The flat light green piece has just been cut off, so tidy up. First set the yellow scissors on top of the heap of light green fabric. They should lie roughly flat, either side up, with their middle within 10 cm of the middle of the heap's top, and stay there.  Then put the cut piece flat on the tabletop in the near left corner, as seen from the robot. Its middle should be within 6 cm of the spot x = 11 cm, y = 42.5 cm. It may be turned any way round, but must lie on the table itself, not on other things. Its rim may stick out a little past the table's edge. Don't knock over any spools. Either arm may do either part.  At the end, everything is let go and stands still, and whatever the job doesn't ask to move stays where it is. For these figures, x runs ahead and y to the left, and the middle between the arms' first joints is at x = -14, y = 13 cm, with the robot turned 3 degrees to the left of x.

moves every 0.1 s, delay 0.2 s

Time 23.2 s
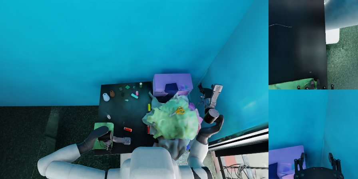C564 R621730370521526594598500478071e592764249 L449800269500598480502480402009e387709242

L521500500500501500493
L526500499501502500493e510504527
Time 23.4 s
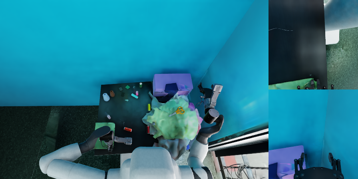C564 R621730370521526594598500478071e592764249 L452800270500598480501480402009e388710244

L526499498e511502526
L531496496499505497492
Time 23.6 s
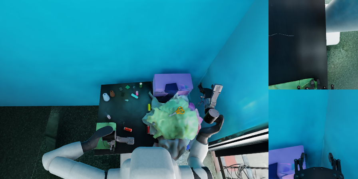C564 R621730370521526594598500478071e592764249 L454801270498598481504481402009e390712248

L500500500500500500492
L500500500
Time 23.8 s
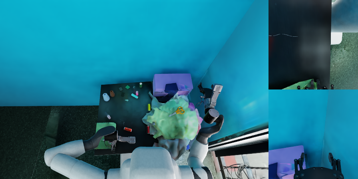C564 R621730370521526594598500478071e592764249 L455801272495598482506483402009e391712251

L501499499
L501498499
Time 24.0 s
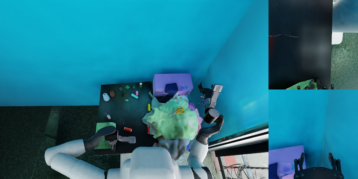C564 R621730370521526594598500478071e592764249 L455801272495598483506483402009e391712252

L500498499
L500498499
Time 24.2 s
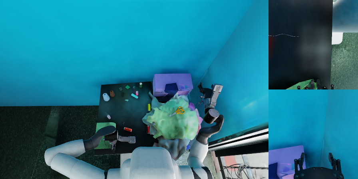C564 R621730370521526594598500478071e592764249 L455801272495598483506483402009e391711252

L501499499
L501499499
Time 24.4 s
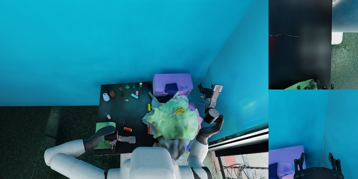C564 R621730370521526594598500478071e592764249 L455801272496598483505483402009e391711252

L501499499
L501499499
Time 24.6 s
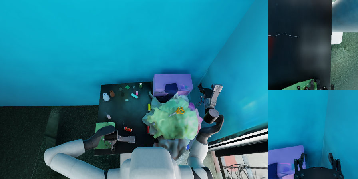C564 R621730370521526594598500478071e592764249 L455801272496598483505483402009e391711251

L501499499
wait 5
L499498499
L497496499500500498492
L495495500
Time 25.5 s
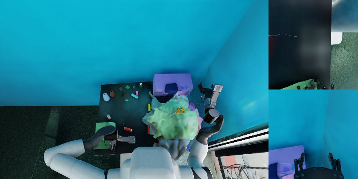C564 R621730370521526594598500478071e592764249 L455801272496598482505482402009e391711251

L495497502
L496497503500499499492
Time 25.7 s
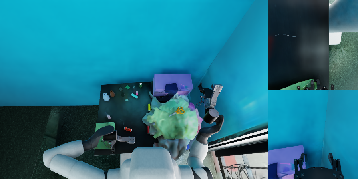C564 R621730370521526594598500478071e592764249 L455800271498598482504482402009e390710250

L495496502500500498492e496489494
L493496503500499498492e496487492
